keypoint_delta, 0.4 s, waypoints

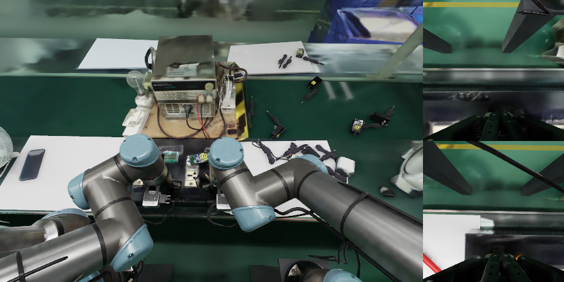R 32 675 197, 0 100 0, -100 0 2, 0. L -161 675 205, -1 100 0, -100 -1 3, 0. Camera 755, 0 85 53, 100 0 0

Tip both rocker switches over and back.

R500503500495499500504499500 L500503500504499500495499500
